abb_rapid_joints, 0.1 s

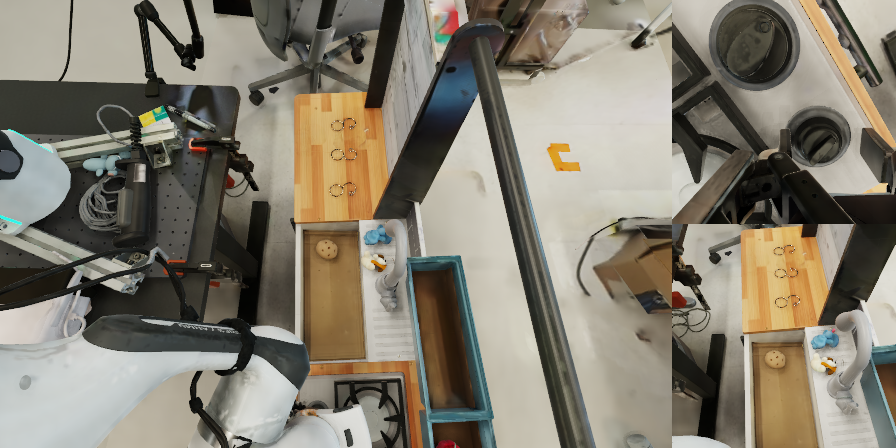R joints -46 66 15 -84 -26 146 -82, 562 -368 141, -2 -1 -100, -90 44 1, 55. Camera 592 -215 849, -3 33 -94, 100 8 0
MoveAbsJ [-46.2,66.3,14.8,-83.5,-26.0,146.4,-81.9], vmax, fine, tool0;
g_MoveTo 55.4;

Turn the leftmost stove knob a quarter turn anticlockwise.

MoveAbsJ [-47.7,63.2,16.5,-86.0,-25.6,145.9,-83.5], vmax, fine, tool0;
g_MoveTo 54.6;
